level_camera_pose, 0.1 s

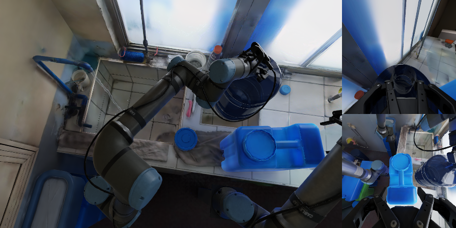R 496 717 135, -43 90 0, -1 0 100, 88. L 373 818 458, 72 57 39, 48 0 -88, 52. Camera 1245, 0 96 29, 100 0 0
R624679284457590500499500600088 L593705364572557539548500412052

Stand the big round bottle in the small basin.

L593732365572557539548499412011
